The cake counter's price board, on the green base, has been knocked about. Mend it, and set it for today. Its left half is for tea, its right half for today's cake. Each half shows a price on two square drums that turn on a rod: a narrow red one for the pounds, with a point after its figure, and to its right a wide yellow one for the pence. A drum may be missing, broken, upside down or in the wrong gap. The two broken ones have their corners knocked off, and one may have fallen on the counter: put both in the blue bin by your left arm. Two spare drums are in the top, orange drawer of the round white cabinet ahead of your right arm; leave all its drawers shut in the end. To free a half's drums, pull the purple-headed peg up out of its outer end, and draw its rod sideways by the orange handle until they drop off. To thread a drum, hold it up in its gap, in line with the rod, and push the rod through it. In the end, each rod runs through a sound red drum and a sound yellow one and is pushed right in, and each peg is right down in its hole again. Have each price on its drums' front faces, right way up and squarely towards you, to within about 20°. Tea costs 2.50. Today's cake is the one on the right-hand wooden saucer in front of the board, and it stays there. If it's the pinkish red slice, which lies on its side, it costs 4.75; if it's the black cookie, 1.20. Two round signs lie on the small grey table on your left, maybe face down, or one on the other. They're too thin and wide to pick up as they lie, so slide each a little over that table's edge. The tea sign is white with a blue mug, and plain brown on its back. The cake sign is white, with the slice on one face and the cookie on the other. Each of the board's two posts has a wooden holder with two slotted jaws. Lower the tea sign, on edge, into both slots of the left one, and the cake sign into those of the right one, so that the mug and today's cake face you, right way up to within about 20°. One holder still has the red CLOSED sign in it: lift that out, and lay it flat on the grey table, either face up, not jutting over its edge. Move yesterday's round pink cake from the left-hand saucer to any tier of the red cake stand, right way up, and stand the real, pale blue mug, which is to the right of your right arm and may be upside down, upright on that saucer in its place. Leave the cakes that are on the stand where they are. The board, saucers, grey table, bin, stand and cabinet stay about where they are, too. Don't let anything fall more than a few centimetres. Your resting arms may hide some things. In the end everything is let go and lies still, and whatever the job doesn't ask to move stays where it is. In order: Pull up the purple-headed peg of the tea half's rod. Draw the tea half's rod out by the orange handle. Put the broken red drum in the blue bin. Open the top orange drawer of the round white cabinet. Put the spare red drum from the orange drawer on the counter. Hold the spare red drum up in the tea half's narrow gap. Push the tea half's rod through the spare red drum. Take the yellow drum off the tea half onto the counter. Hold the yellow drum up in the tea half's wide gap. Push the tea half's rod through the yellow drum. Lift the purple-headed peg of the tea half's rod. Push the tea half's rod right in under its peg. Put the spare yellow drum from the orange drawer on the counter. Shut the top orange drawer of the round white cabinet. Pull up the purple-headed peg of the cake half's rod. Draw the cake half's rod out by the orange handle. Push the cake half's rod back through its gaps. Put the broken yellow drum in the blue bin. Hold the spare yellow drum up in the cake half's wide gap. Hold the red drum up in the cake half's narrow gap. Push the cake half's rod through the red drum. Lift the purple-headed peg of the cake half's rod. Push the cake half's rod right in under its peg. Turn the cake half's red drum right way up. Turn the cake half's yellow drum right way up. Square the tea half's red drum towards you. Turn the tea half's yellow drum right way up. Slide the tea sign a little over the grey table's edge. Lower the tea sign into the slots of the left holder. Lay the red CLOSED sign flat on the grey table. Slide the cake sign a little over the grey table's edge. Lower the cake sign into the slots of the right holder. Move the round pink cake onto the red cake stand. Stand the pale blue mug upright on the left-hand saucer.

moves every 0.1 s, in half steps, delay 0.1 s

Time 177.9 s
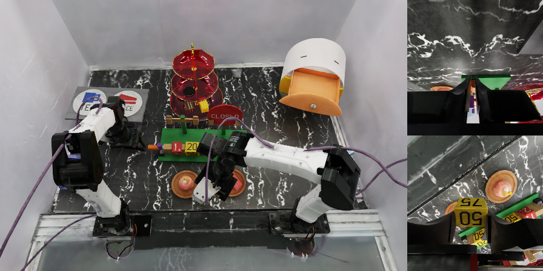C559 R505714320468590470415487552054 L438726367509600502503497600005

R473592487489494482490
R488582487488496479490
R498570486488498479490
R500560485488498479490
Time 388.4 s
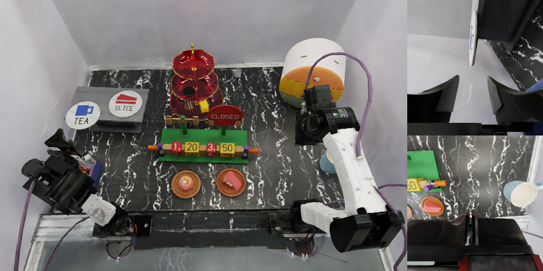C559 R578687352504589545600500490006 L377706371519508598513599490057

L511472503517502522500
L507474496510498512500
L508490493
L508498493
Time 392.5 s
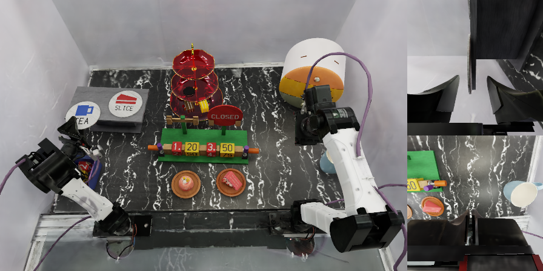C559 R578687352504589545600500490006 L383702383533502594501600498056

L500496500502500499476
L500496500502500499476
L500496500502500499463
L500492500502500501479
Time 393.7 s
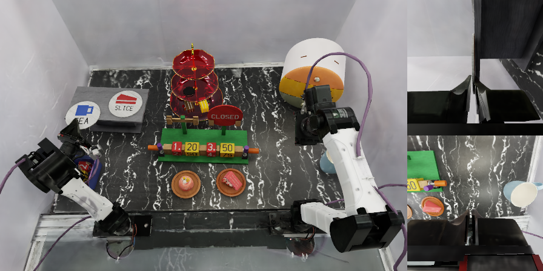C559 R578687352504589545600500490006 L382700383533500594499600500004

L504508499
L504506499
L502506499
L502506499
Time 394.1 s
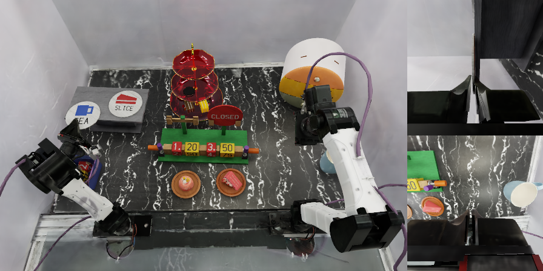C559 R578687352504589545600500490006 L382700383533501594499600500004

L502506499
L502506499
L502506499
L501506498
L502506499
L502506499
R469482507499498532515 L501490498502500501498
R437464514500496565515 L501472498506500507498
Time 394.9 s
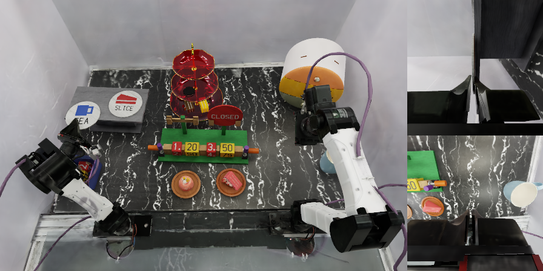C559 R577687352503589545600502490009 L382700383533501594499600500003

R411444522501494591516 L504448493512500511498
R391432525503490605507 L507426490516500518498
R375428522504486613517 L525408486519508522497
R371422523505484619514 L542390488522514525497
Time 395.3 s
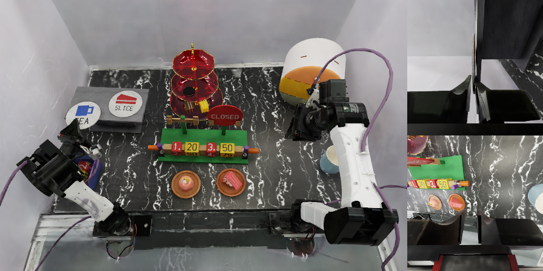C559 R567681355466582545590543489029 L384697382533501594499600500004

R372414527506486621516 L582390487519528522497
R375416528506486621508 L615400487513542515498
R376412526505486617515 L649412488507554508497
R379400527508486614510 L661422489501560504497
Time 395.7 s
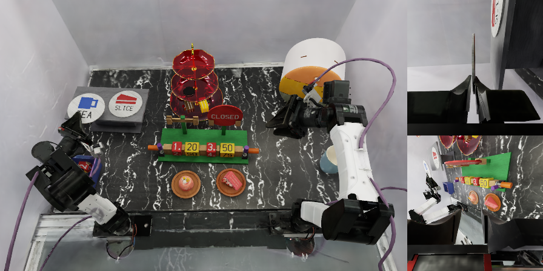C559 R550674360428553546554583489047 L397683381547498588492599506004

R374384526514486600508 L667430487496562501497
R375372530517486589500 L667436487493562498498
R375374534517490572500 L661432489496562499498
R373382537513492561500 L655424490498562501497
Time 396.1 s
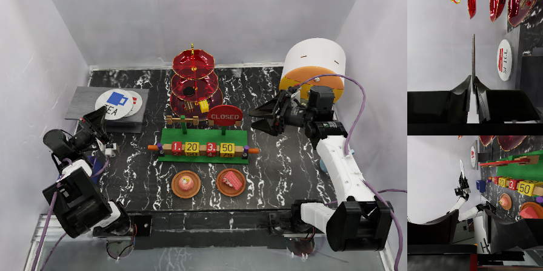C559 R533664363412520543519598492055 L425676379573500569498600502004

R384408544511498545500 L654420491501560502497
R407438552508504529500 L654416491502558501497
R451456546507510517500 L655414488506554500497
R478458533512512511500 L653414489508548500497
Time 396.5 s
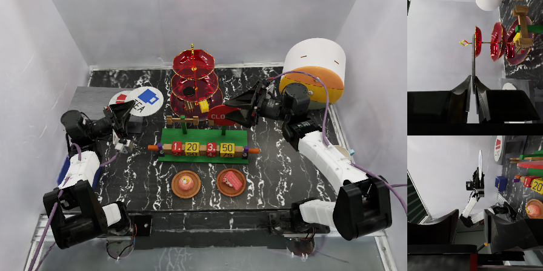C559 R517658367408507538504600492055 L448670379589502545500600496004

R495458520513510509500 L648414494508536500497
R499464511512506507500 L645412504506526498497
R498468507512504505500 L643414511508514498497
R497470505511502503500 L642416515508506498497
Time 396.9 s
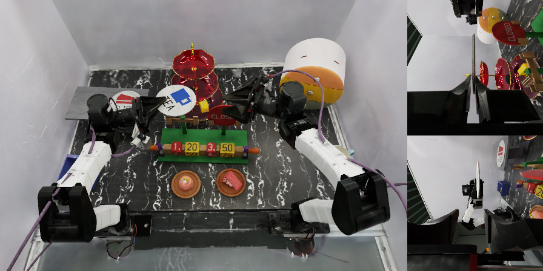C559 R516656370409504542501600493055 L478660374598502518498600495004

R497474503509502504500 L591432519510496497497
R498484501507500502500 L539444526511490495497
R498494501 L498452528513486494497
L490452524515490494497
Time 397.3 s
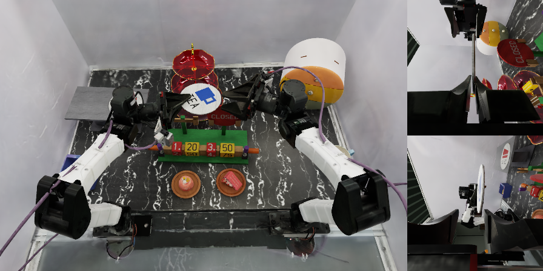C559 R515653370410501543500600497055 L491658374599505515497600492004

L491450519517494493497
L494446516517496493497
L495448512519496493497
L498454507517498493497
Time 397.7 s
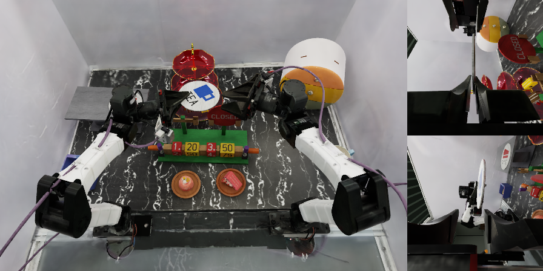C559 R515653370410501543500600498055 L490656376598504519497600492004

L499468502515500496497
L500476500512500497497
R500504500 L499482498510500497497
R500504500 L501492498
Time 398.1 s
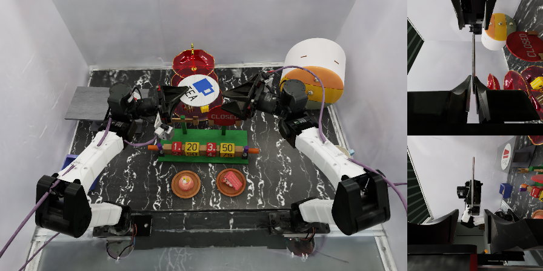C559 R515653370410501543500600498055 L490652377598501520499600497004

hold
R500504500 L501504498
R500504500 L501506498
R500504500 L501508498
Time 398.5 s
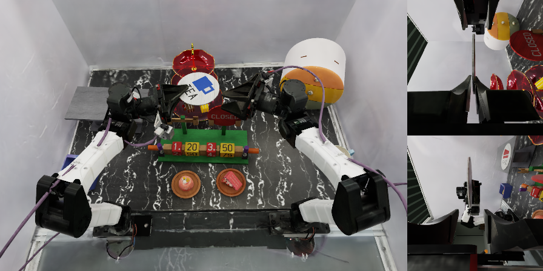C559 R515653370410501543500600498055 L490651377598500520500600500004

L501508498
L501506498
L501506498
L501506498
R500504500 L501506498
L499506498
L499506498
L499506498
L500506500
R487502506 L500506500
R472502512 L500506500
R461502517 L500504500
R462496521
R475488520504504501500
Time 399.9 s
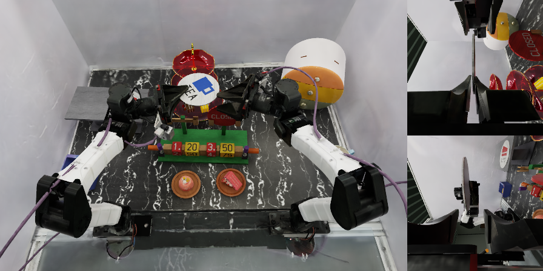C559 R510655371409504541501600494055 L490652377598500520500600499004

R480484518507504502500
R484482515509504502500
R483484513507504502500
R484486511507504502500
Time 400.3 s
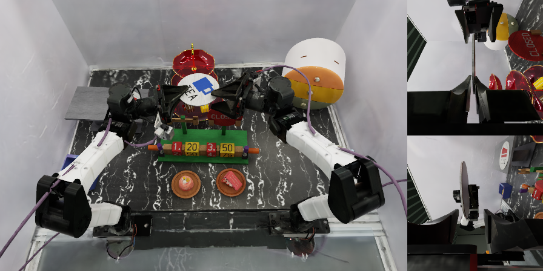C559 R507655373409504541502600494055 L490652377598500520500600498004

R484484511509502502500
R485484513509502502500
R487482512509502504500
R492484509509502504500
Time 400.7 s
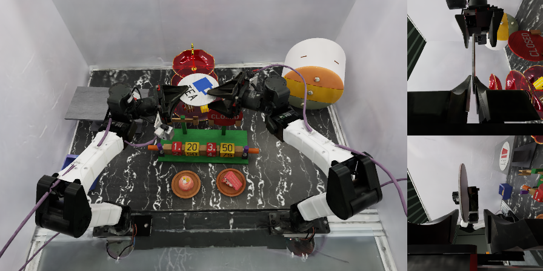C559 R505656374409504541502600494055 L490652377598501520500600498004

R497482505509502504500
R499480504509502504460
R499480504509502504460
R499480502509502504460
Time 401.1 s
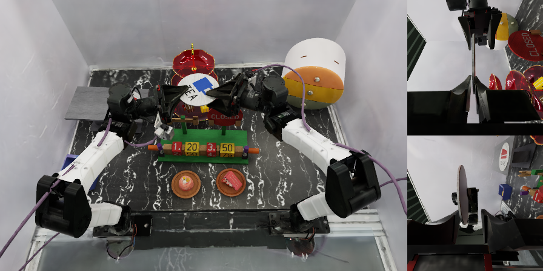C559 R504654375409503542501600495017 L490653377598501519499600497004

R501494502504502501484 L500492500
R500498500502502499491 L500492500
R500504500 L500492500
R500504500 L500492500
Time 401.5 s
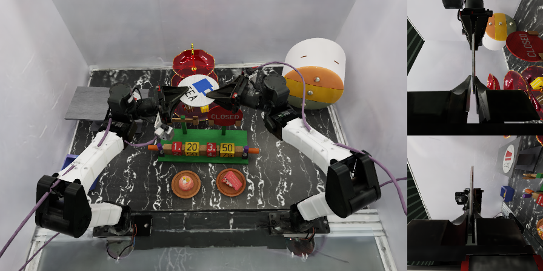C559 R504653375409501542500600498004 L490653377598501520499600497004

R500504500 L500492500
R500504500 L500492500
R500506500 L500492500
R500506500 L500494500
R500506500 L500494500
R500506500 L500494500
R500508500 L500496500
R500508500
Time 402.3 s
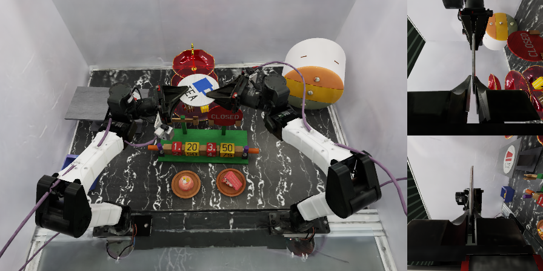C559 R504652375410500543500600498004 L490653377598501520500600498004

R500508500
R500510500
R501510502
R501510502
R501510502
R500510500
R500508500
R500508500
R500508500
R500508500
R500508500
R500508500 L500498500500500500540
R500508500 L500498500500500500540
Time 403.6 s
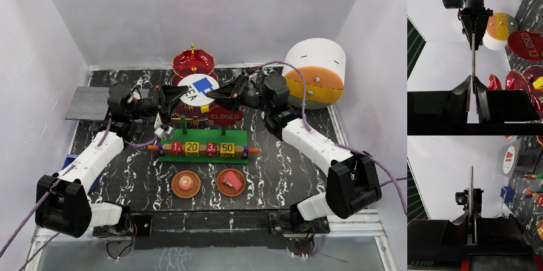C559 R504653375410501543501600499004 L490652377598501520500600498010

R500504500 L500498500500500500535
R500488500502498506498 L500508500494500502505
R500486500502498508498 L500506500
R499484498502498508498 L500506500
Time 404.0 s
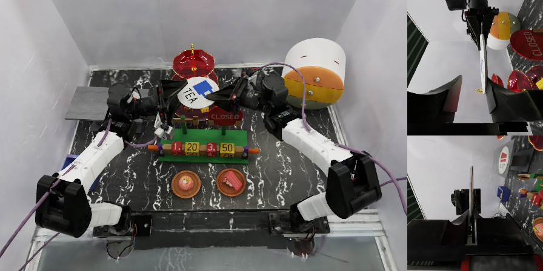C559 R504655376410505544504600497004 L490651377598499520500600501045

R501484498502498508498 L500508500
R501484498502498506498 L500506500
R502484499502498506498 L478506496
R502484499 L462506492
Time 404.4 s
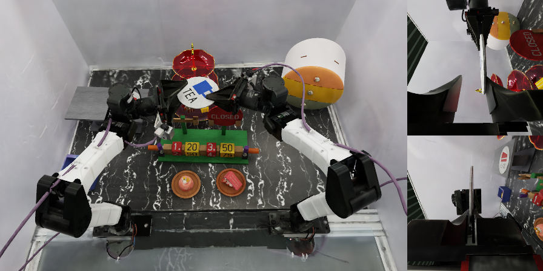C559 R504655376410504544502600496004 L489652377598500520500600499045

R499488498 L450502487
R499490496 L464504483
R499494498 L474514481496506501500
L477522484494506502500
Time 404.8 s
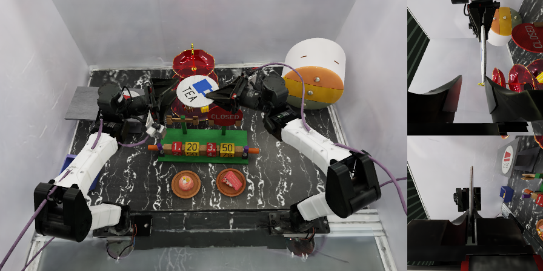C559 R504654375410501543500600497004 L483649376598499522500600502045

L473526487492506502500
L475526486492504502500
L479526485492504500500
L480526487492504500500
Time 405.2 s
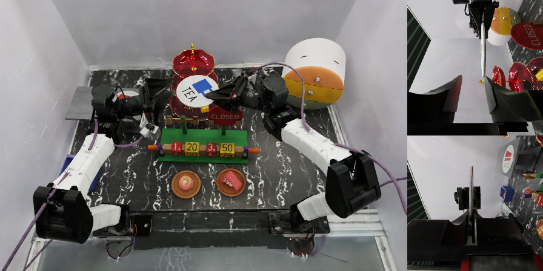C559 R504654375409501542500600497004 L479649376598499521500600502045

L480528487492504500500
L483524490492504500500
L489524491494504500500
L493522492494504502500
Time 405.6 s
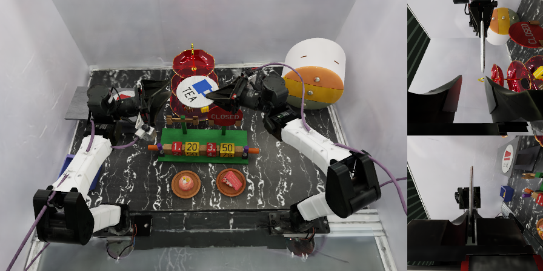C559 R504654375409502542500600496004 L477649375598500521500600501045

L495522491494504502500
R500496500 L496522493494504502500
R500496500 L496520495
R500494500 L496520495
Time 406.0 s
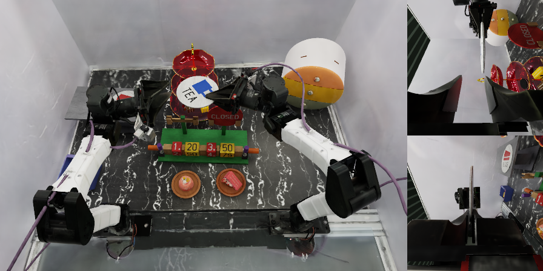C559 R504654375409502542501600496004 L476650375598500520500600500045

R500494500 L497520497
R500494500 L499518496
R500496500 L499512498
R500496500 L499504498
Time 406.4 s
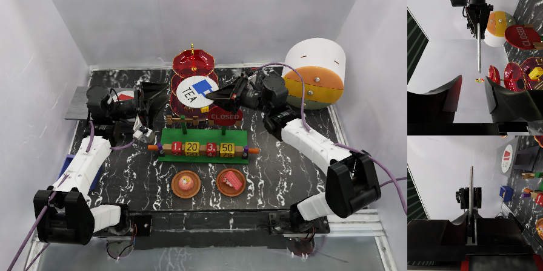C559 R504654375409502542501600497004 L476652374598501519500600498045

hold
hold
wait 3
R488508503529488485498 L472508496486484494500
R478520509558476471498 L440518488472470489500
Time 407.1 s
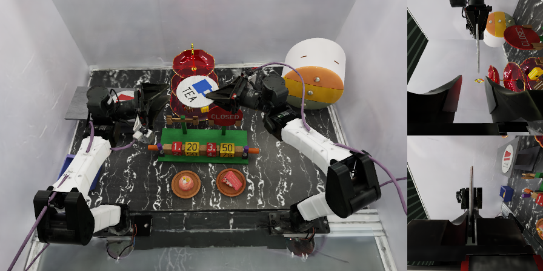C559 R503654375409502542502600499004 L475653374598501519500600497045

R468530511583464457498 L425522486455450480500
R465546510593460448498 L428514490445438474500
R468556503596456445498 L436520496434428467500
R468558499600454442498 L433534505423422464500
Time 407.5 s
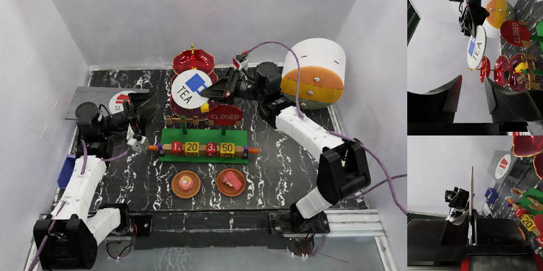C559 R498655380405506530519589541004 L466654368591498542511598481045

R468564497600454442498 L427550513414416461500
R465570494597452441498 L425562513409414460500
R469576492595452439498 L422568512407412460500
R472580496594452437498 L419558507410410462500
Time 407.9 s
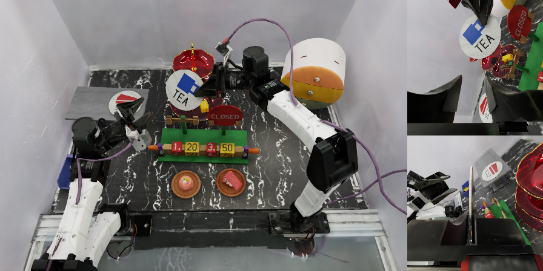C559 R492658382404520517525550583004 L457661366571507571537581455045

R477582498588456439498 L415542500416408462500
R482584501583460441498 L413536494420406463500
R490586501566468448498 L413540488423406464500
R495586504551474454498 L415542485423408464500
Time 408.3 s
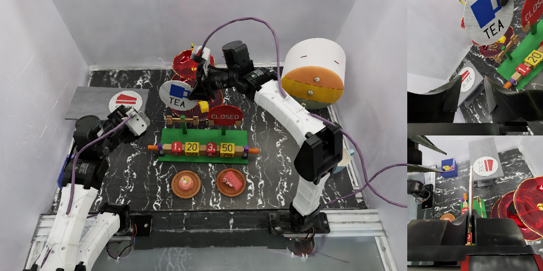C559 R486665383408539511513504599004 L447666365541529586567555449045

R501584502527482465498 L416544485423408464500
R501580504509488474498 L420540482425408465500
R502560501499494484498 L422538477428410467500
R501540498495496489498 L419534471430410468500
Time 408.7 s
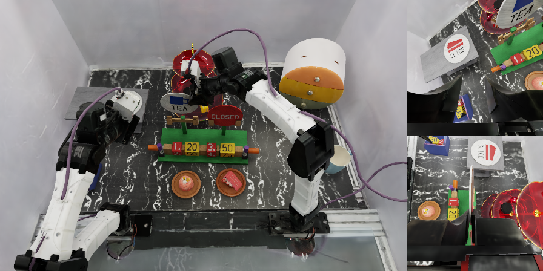C559 R486675384414550510506490599004 L437674362514560579590525465045

R502522491496498495498 L415538466435416469500
R501512489495498497498 L416540462440420472500
R499512490495498497498 L404548455449434475500
R499512490495498497498 L393554454458444479500
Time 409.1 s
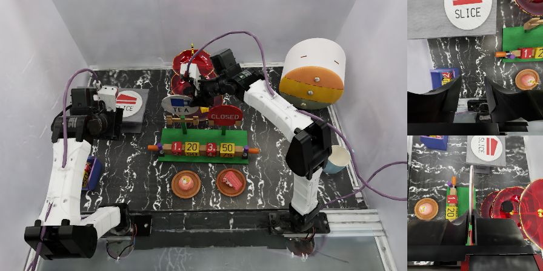C559 R487676384415551510505490599004 L422682357495583555600506499045

R499512490495498497498 L422538468475466486500
R499510490 L468518489489486491500
R500508492 L504504505497506497500
R500508494 L511502509499508498500
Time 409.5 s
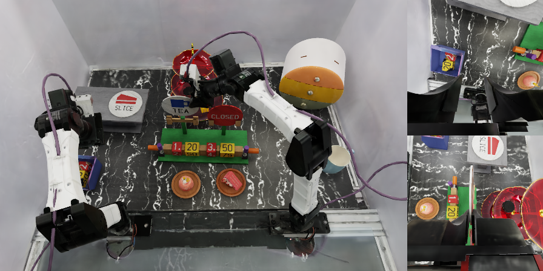C559 R486677383415552509505491599004 L411687352491589545598501518045

R501506498 L508502512499506498500
R499506498 L506500513
R499506498 L503500512
R499504498 L501498510
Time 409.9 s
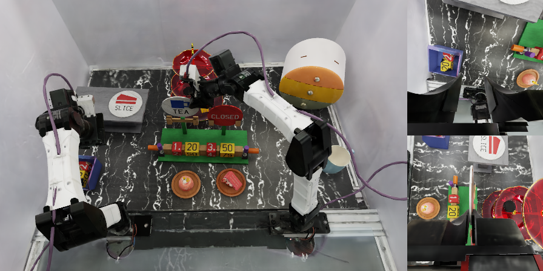C559 R487677383415552509505491599004 L412687352493590543599500516045

R499504498 L498494509
R500504500 L498492507
R500504500 L498492507
R499504498 L498492507
R499504498 L498492507
R500504500 L498492507
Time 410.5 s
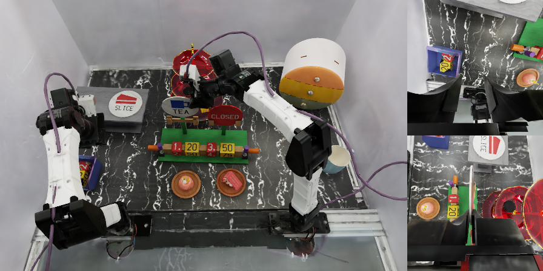C559 R487677383415553509505491600004 L412687353493590544599500515045

L497496505
L499498502
hold
hold
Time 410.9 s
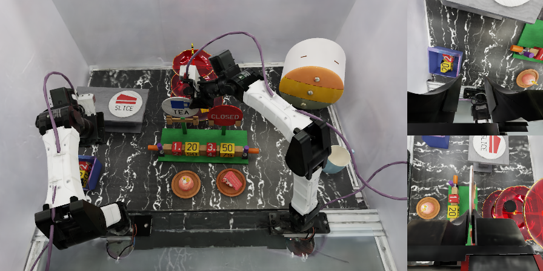C559 R487678383415553508505492600004 L412687353493589545599500515045

hold
R498504501
R499510502498500499498
R497516505
R495516506498500499498
R497508505
R497502503
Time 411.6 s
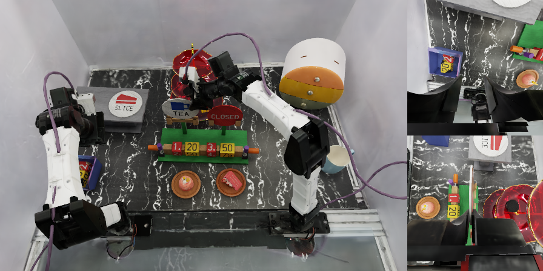C559 R486680383416554507504494600004 L412687353493589545599500515045

R499496502
R499494502
R499494502
R499496502
R499496502
R499496502
R499496502
R499496502
R499496502
R499496502
R499496502
R499496502
R499496502
R499496502
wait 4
R500496500
R500496500
R500496500
R500496500
hold
R498502501498500501498
R499508502
R499512502498500499498
R499518504
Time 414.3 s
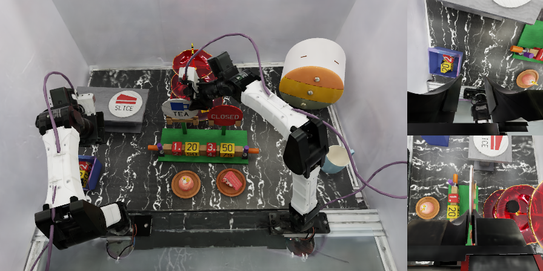C559 R486681384416554507504493600004 L412687353493589545599500515045

R499524504494500495498
R499522502494500495498
R499524502494500495498
R502522499494500495498
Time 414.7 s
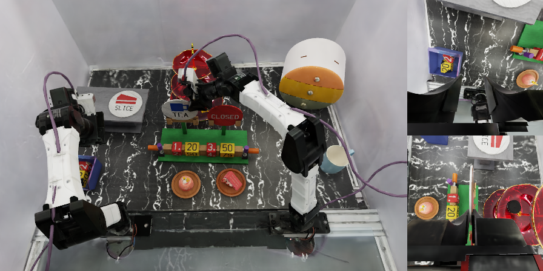C559 R485683385416555506504495600004 L412687353493589545599500515045

R502518499495500497498
R502520499494500495498
R502524499494500495498
R502524499494500495498
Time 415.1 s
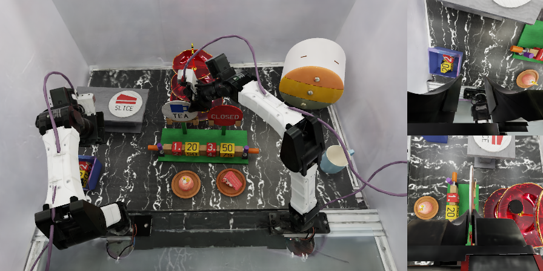C559 R485686385417556505504496600004 L412687353493589545599500515045

R502524499494500495498
R502524499493500496498
R502524499493500496498
R502526499493500496498
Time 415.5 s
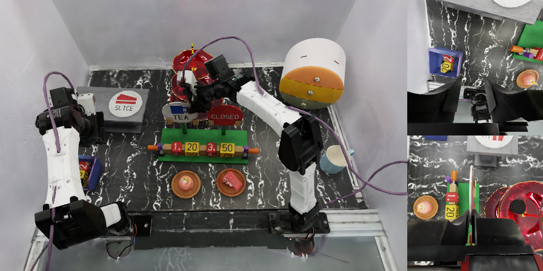C559 R485688385418557504504498600004 L412687353493589545599500515045

R502526499494500495498
R501522498494500495498
R503520497494500495498
R504520499494500495498
R504520499494500495498
R503518497494500495498
R503518497494500495498
R503520497494500495498
R503520497495500497498
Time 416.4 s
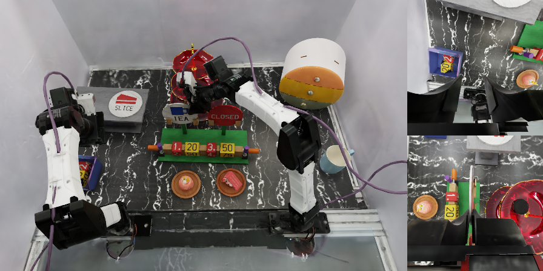C559 R485689385418557504504499600004 L412687353493589545599500515045

R500500500500500500498
hold
hold
hold
R500500500500500500534 L545474510505528496500
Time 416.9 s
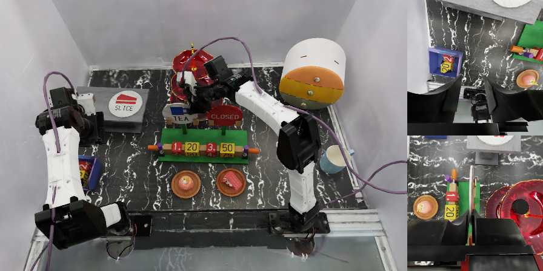C559 R485690385418557503504500600004 L412687353493589545599500515045

R500500500500500500534 L589448518510556491500
R515490500500500500528 L629422523515580487500
R529474498 L645406527520590482500
R546456495 L652418521515592479500
